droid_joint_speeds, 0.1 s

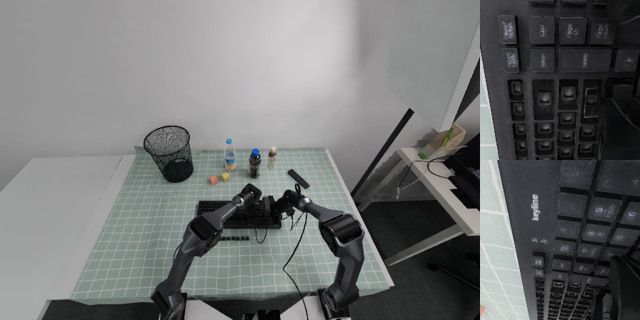R joints 19 107 -64 37 39 77, 343 -87 38, 12 41 -90, -98 -7 -17, 0. L joints -44 129 -106 1 71 47, 334 -10 37, 0 1 -100, -100 3 0, 13. Camera -85 46 918, 67 -1 -74, -3 -100 0

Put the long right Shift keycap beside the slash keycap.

[0.00, 0.01, -0.02, -0.01, 0.03, 0.02, 1.00, -0.12, -0.23, 0.23, 0.00, -0.07, -0.14, 1.00]
